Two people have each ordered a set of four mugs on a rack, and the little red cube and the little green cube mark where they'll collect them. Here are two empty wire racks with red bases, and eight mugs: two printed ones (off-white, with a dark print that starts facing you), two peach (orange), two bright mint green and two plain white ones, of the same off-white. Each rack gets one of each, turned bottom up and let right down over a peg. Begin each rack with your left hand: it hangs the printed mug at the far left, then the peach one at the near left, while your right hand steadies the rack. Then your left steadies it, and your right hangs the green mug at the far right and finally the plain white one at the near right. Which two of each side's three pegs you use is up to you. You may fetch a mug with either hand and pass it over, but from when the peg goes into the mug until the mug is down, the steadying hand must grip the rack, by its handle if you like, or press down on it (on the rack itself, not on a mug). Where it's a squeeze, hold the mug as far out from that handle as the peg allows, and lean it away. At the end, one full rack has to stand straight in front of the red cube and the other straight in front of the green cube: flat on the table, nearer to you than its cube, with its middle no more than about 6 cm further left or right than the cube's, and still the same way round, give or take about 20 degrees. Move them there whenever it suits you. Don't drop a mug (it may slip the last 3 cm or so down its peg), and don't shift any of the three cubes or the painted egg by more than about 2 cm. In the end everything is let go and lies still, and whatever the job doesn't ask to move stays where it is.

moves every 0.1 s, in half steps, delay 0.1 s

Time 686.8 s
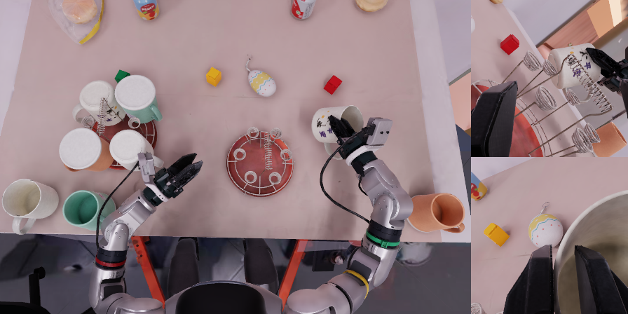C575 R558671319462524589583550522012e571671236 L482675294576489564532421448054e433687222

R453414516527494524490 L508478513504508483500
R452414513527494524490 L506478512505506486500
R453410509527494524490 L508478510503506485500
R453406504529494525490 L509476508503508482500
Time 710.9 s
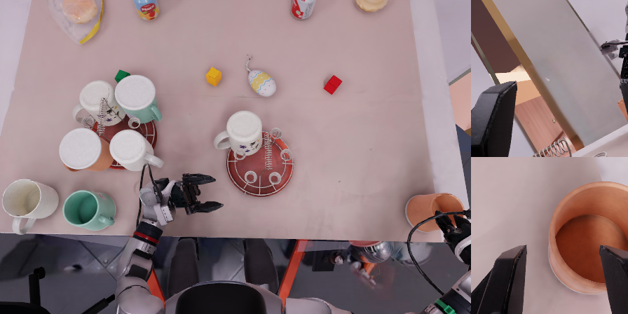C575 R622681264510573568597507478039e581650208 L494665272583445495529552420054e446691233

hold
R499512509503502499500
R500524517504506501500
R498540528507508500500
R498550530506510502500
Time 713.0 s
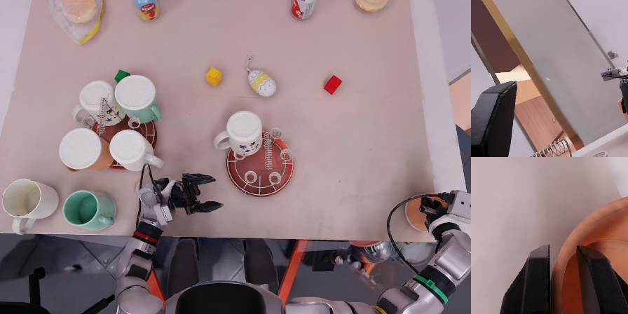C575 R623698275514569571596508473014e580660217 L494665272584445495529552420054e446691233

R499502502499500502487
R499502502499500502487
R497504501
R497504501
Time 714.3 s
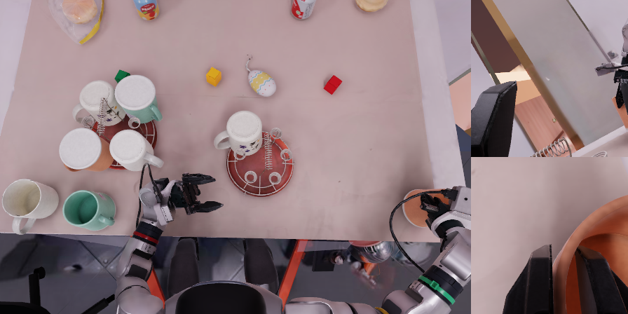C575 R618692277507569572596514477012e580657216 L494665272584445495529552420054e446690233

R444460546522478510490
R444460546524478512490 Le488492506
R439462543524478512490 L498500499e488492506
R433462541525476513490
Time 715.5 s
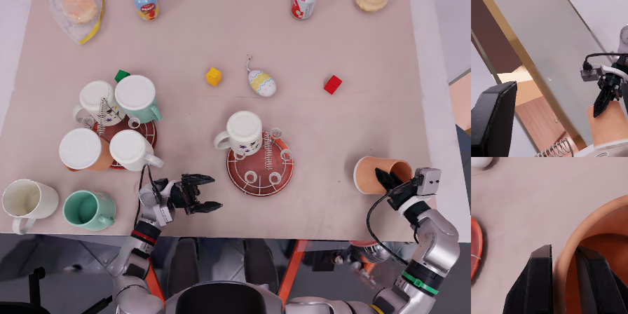C575 R587684291464544582589542517012e579664216 L493665271583445495530553421054e444690234

R431442515527476517490 L498500499503498499500e492494504
R438446513526478515490 Le491492506
R439438511527478517490
R435432506528478519490 L499496502
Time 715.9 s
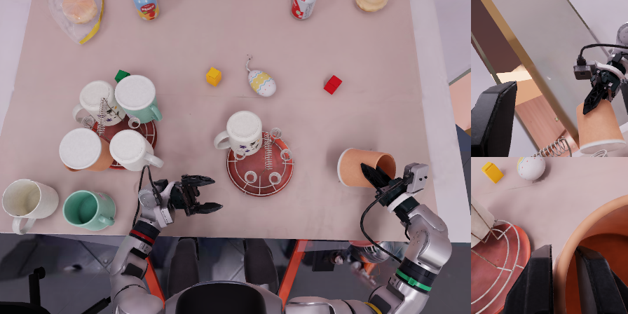C575 R576679293451532581582548531012e578666217 L494665271584446495530554421054e443689234

R443438504525480517490 L499496502
R444434500526478518490
R439428497530476521490
R446436497526480518490
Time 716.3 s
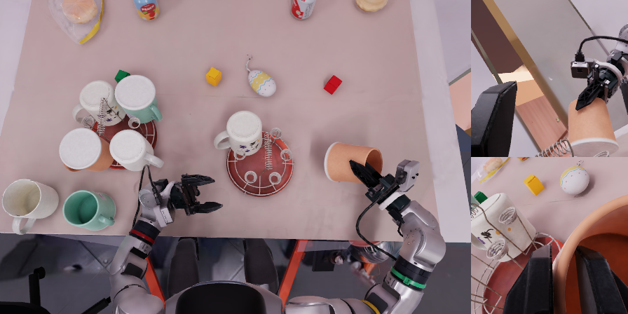C575 R567673293439519577572553544012e577669218 L493665271583445495531554421054e443689234

R450432492526480518490 L498500499
R445426488528476522490 L498500499503498499500
R456434489526480518490
R455430484526478518490
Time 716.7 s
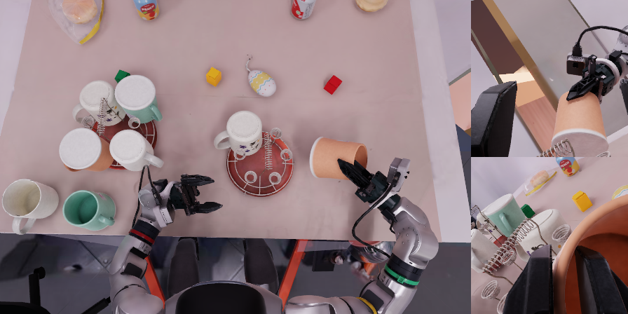C575 R559667292430505572562556556012e576671219 L493665271583445495531554422054e443689234

R452426479528476522490 L500502500
R459432481526480518490e490516515
R461430475526480518490 L498500499
R460428470527476521490
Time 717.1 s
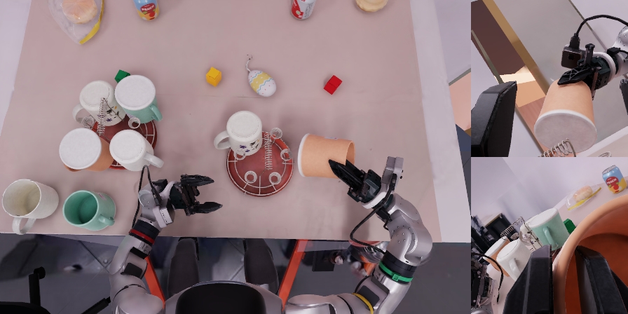C575 R551658290422489562547555569012e575674221 L493665271583445495531554422054e443689234

R451424461529470528490 L498500499503498499500
R449424457531466529490 L498500499
R449438455526466530490 L497502498
R447446454521464529490 L497502498
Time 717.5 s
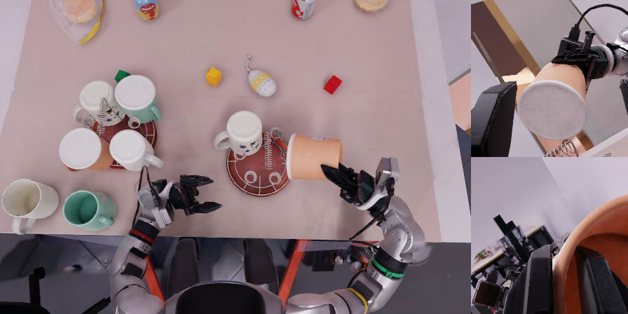C575 R543649285417470547527552581012e572677223 L493664271583445495532555423054e443689234

R446458455516462530490 L497500498503500499500
R446462455516462530490
R446470455512460532490 L496498499e492494504
R449474455510460531490 L494498501503498499500e492492504
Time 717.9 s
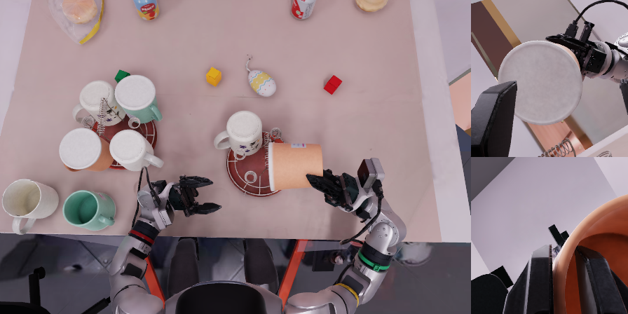C575 R535645280416455531505550586012e569681226 L493665270583445495532556423054e443689234

R449478455506460531490
R450480456504462529490
R467482467505474521490
R472482471505476518490 L497498501
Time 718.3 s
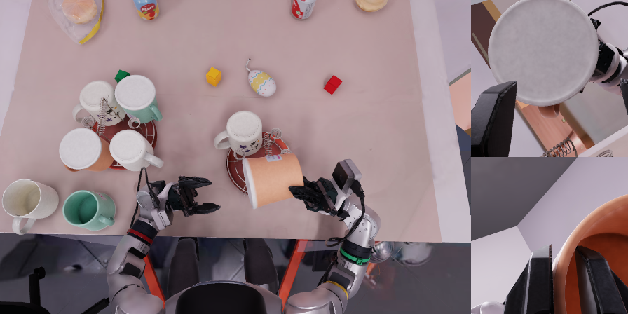C575 R526644273421441513477549584012e563686228 L492665270583445495532557424054e442688234

R473482472504476519490 L496498499503498499500
R472482471504474522490
R482484477504482515490
R485484480505484513490
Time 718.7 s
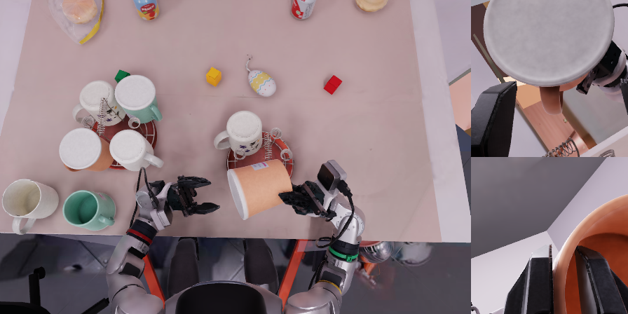C575 R520644270426433504462547579012e558689228 L492665270583445495533557425054e442688234

R486482478505486513490e472512512
R486482478504484515490e468514512
R488484479504486512490 L498500499
R488486482503488509490
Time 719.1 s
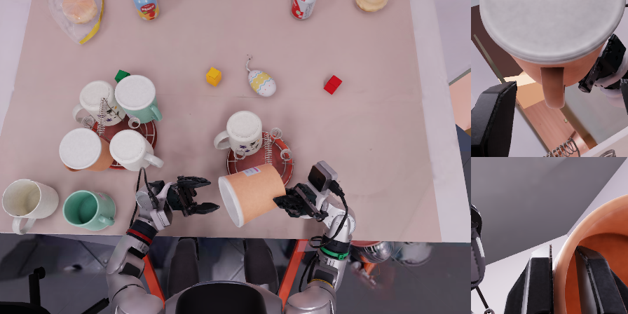C575 R518643268430429500453546576012e554691229 L492665270583445495533557425054e442688234

R489484480505488511490 L498500499
R489484480505488511490
R494486484506490509490
R499486487506492509490
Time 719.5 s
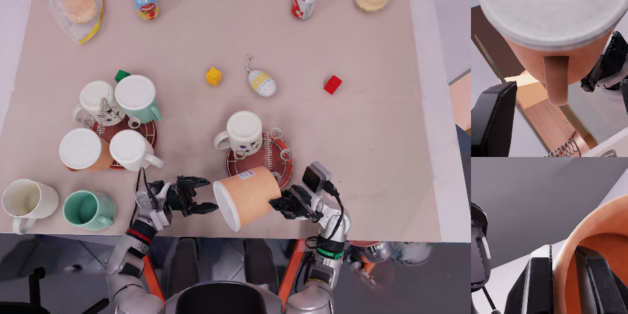C575 R516643267432427498449545573012e552692229 L491664270583445495533558425054e442688234

R501486488505494506490
R501486491505496506490
R501486491505496506490
R500490493505496506490
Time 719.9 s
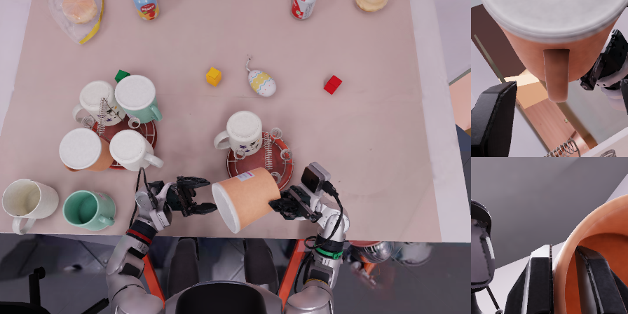C575 R515642266433426496447544573012e552692229 L491665270583445495533558425054e441688234

R501494496
R499496497
hold
hold
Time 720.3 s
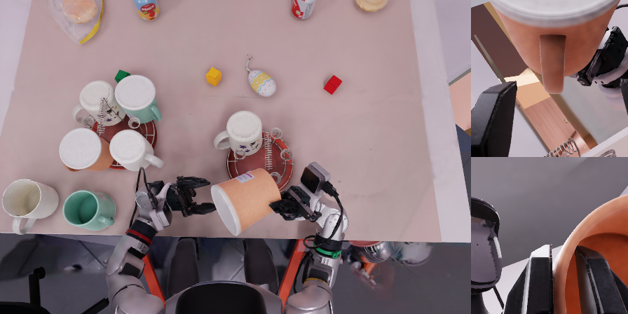C575 R516641265435424494445541573012e551692230 L491665270583445495533558425054e442688235

hold
L514496505502500504500
L528490512504500508500
L545484516505500513500
L549484517504502512500
L545488512502502511500
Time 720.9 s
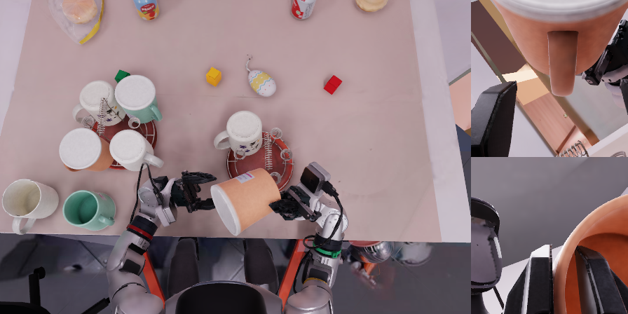C575 R515641265435424494445541573012e551692230 L496662273586449494531560427054e442687237

L539490507503502507500
L532492503
L529492501
L523492502
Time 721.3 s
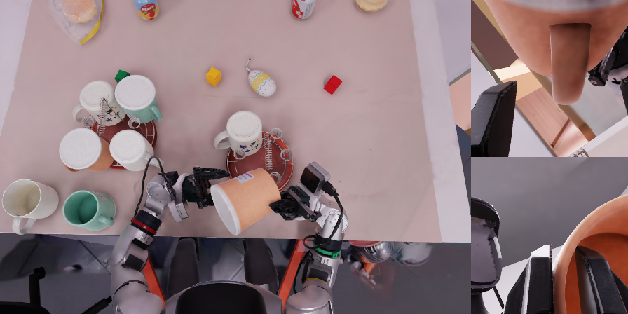C575 R515641265435424494445541573012e551692230 L501661274588452493529562427054e444686240

L522492500
L520492499
L520492499
L520492499
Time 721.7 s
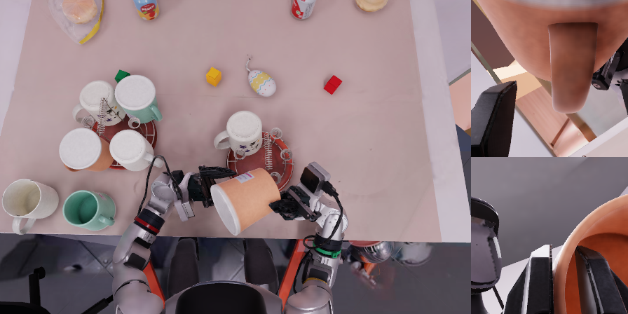C575 R515641265435424494445541573012e551692230 L505660275588452494528562427054e445686241

L516494499501502498460
L508496498501502498460
L506496499500500500460
L504496498502500501479
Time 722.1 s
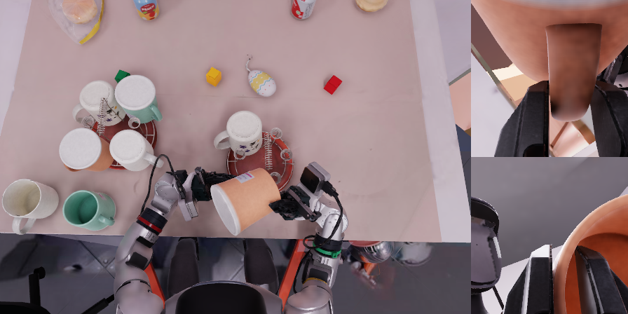C575 R515641265435424494445541573012e551692230 L506660275587452494529562427018e446686241

L505498496502502501484
L504498498503502499484
L504498498503502499484
L504498498
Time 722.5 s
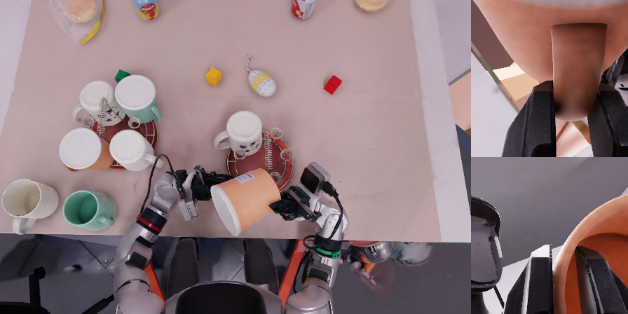C575 R515641265435424493445541573012e551692230 L506659275587452494529562427016e446686241

L504498498
L504498498
L504498498
L504498498
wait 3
R500500500498502499528 L504498498
R500500500498502499528
R501502498499498497521 L500494500
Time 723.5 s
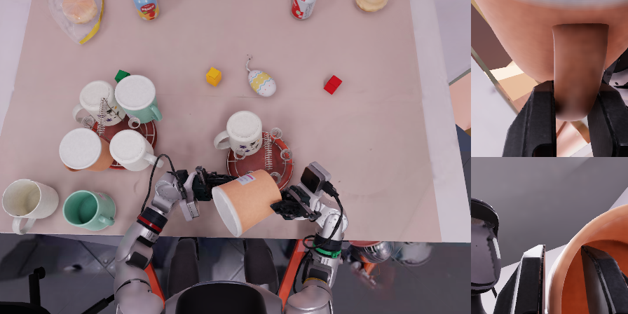C575 R515641265435424494446541573028e551692230 L507660274588454492527563427016e446686241

R500504500 L495488504
R502504501 L495490504
R501504503 L496492502
L497494501
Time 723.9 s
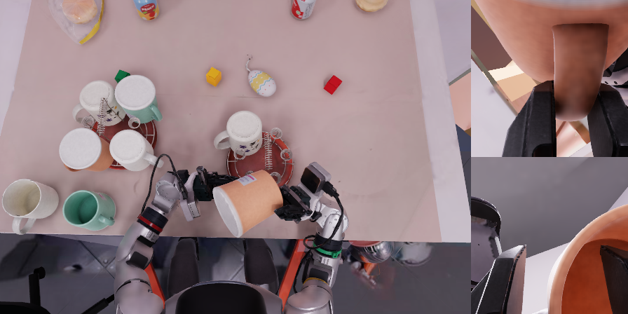C575 R516641265435424493445541573040e551692230 L507660274588453492527563427016e447686242

hold
R502502501
R512510504 L491500496
R524518507 L483498493
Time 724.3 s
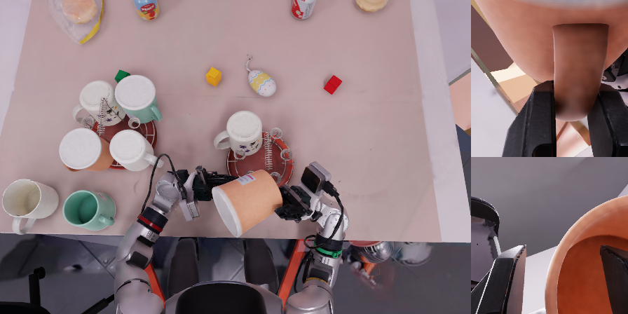C575 R516641265435425493445541573040e552692230 L507659274588452492528563427016e446686241

R534526511 L476496488
R540528513 L474498485
R538518536498512489467 L487498494493498507490
R535508561498524479467 L499496504488496514490
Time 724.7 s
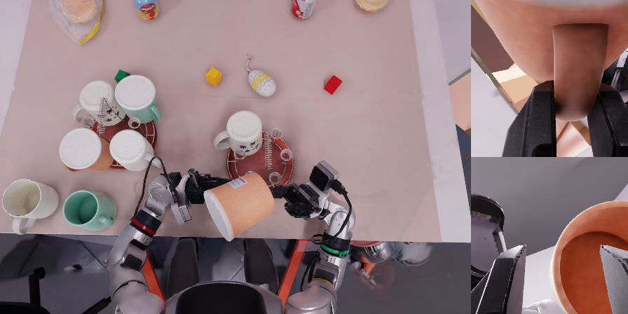C575 R521645266434425493445541573040e555690230 L503658273588452492528563428016e443685240

R534500570498532472481 L510500514485492519490
R534500570498534472500 L513504514485492521490
R536502567498534472500 L515506513485492521490
R536502567498534472500 L515506513488492521490
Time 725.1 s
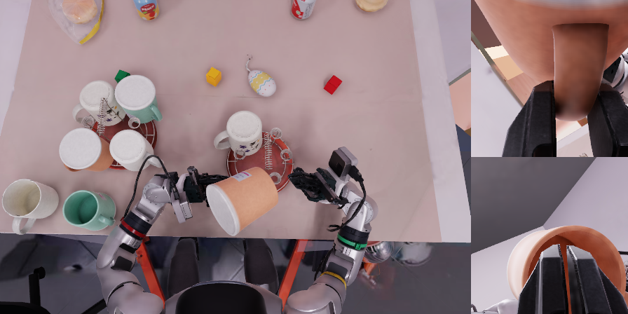C575 R527646279422438507467551580004e562683234 L503657275592461500525559423016e437682239

R538504561498534472500 L517508514488490521490
R539504559498534472500 L516510516490490522490
R544506555499534470500 L515510517491488520490
R546508554497536469500 L515508517491488520490
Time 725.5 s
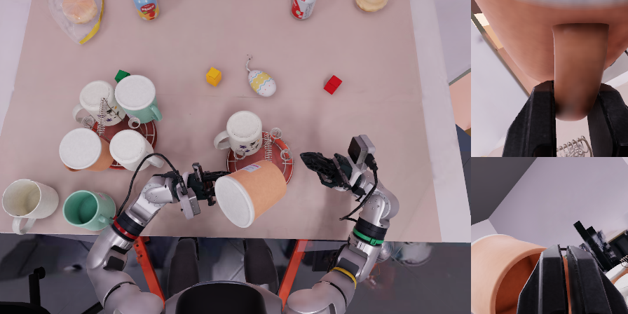C575 R534647289415454524493556583004e567677237 L506658277596473508522556421016e434679239

R548512550496534471500 L512508521489488519490
R549512549496534471500 L512506521489488519490
R553514546496534471500 L506502523487488515490
R555516543494534469500 L502498526484488513490
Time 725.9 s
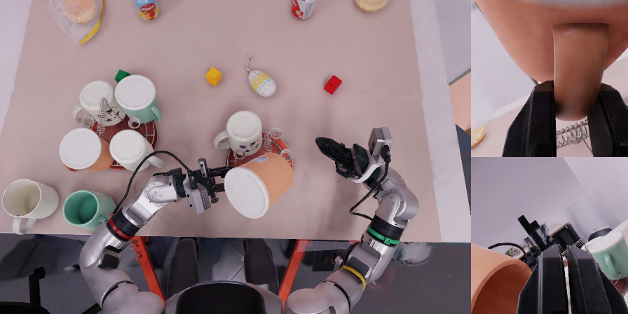C575 R542649298414471542520557580004e570671237 L509659280598485516521554418016e432675241

R559516538493534468500 L495492525480488508490
R560516537493532468500 L488490524478488507490
R560516532493532468500 L484486520479488505490
R562516531494532467500 L480482518481488504490
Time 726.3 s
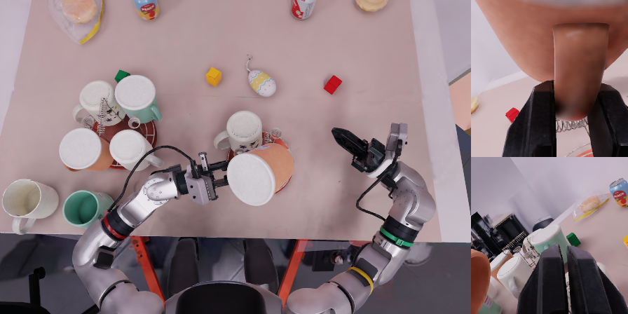C575 R552653304420489559545554571004e573665237 L508659284597494524524544414016e430671242

R557514527495528465500 L481482514481490504490
R552512526496526463500 L480484511481490504490
R537510523497520459500 L481486506481492506490
R524510522498516457500 L481488504483492507490
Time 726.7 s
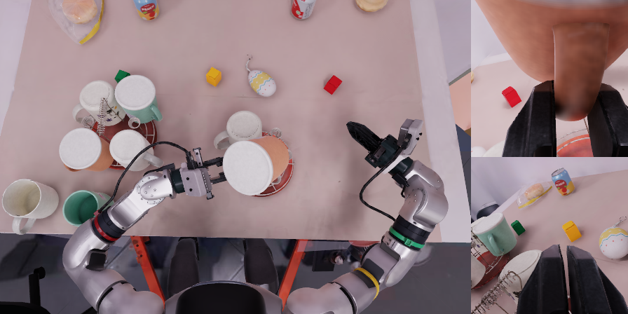C575 R561656308430508571566545560004e575661237 L505658286595502530528533410016e427667242

R491510516501504457500 L480492501484492509490
R464508514504492456500 L480494498484492509490
R439504507506482463500 L481496496486492510490
R430506503506478470500 L483496493486494510490
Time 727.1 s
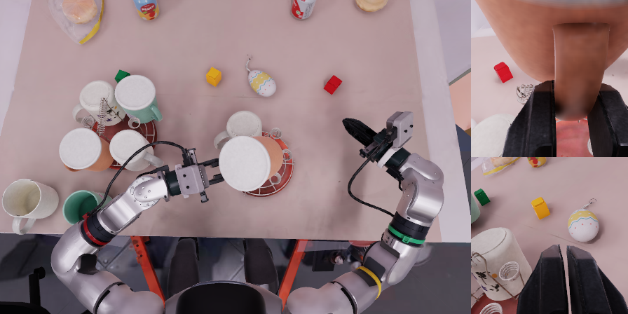C575 R558658311434525571575528560004e574658238 L503658285594512533529523407016e425662241

R438506498505480479500 L486496495490496508490
R435506496505478482500 L485498497493496507490
R429506490505476482500 L485498497493494510490
R430506488506478485500 L485498497493494510490
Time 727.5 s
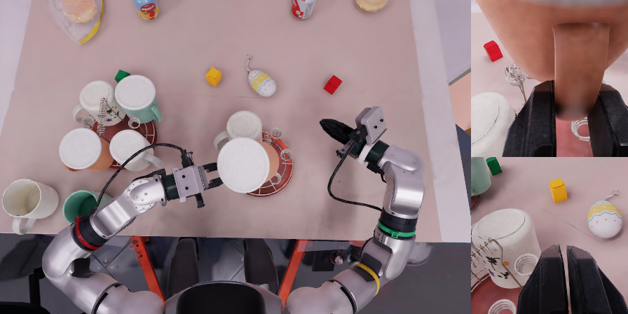C575 R548660311429532563570518569004e573658240 L501659283592520533530517406016e423659240

R430508485507476486500 L485500494493496510490
R428508481507474486500 L483502493493496510490
R432506482507476486500 L482502495496494509490
R434510479509476487500 L485500494496494509490
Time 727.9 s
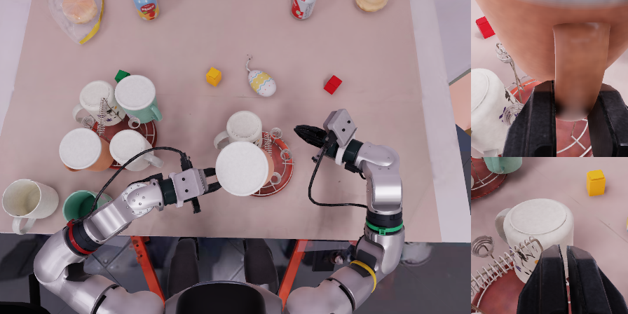C575 R532663307422538550557510582004e571660243 L499662280590530533530513406016e421655238

R435514474508476488500 L483502496496496509490
R438514474508476488500 L483502496495496511490
R460506484506486492500 L486498500498496506490
R476514496505494496500 L487496501499496504490
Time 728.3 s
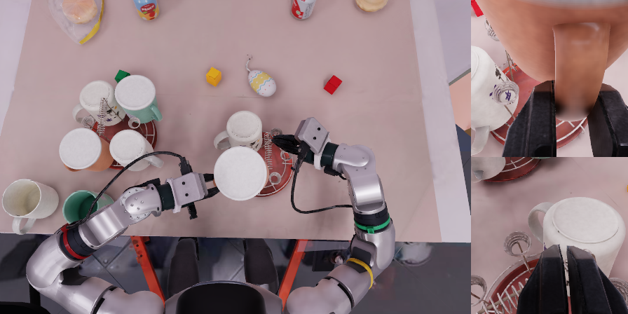C575 R521667302418543538544505589004e570662244 L497664277587538532530511405016e420652237

R486522503 L488496504501496503490
R488524506506498499500 L487498505499496504490
R491516506507498500500 L488494506
R494512508507500500500 L490494508502496501490
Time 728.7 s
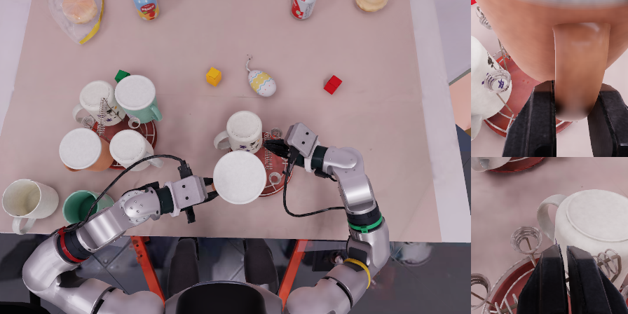C575 R518672301418544536542504591004e569664244 L496665276585542531530510405016e420650236

R497510508 L490492508502496501490
R497506508 L490494508
R497510505 L490492510502496501490
R498514503 L492492509
